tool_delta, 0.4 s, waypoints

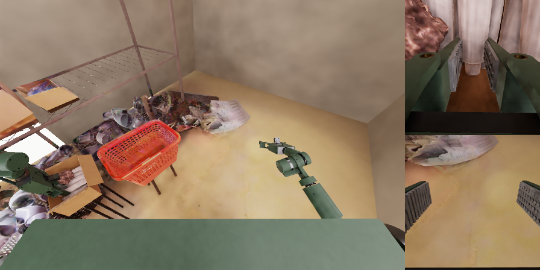R 421 719 568, 1 65 76, 100 0 -1, 85. L -678 681 242, -8 99 9, 70 12 -70, 22. Base. Camera 1320, -1 75 66, 100 1 0

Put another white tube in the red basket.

R500500500 L500494450501500500493 B500500500
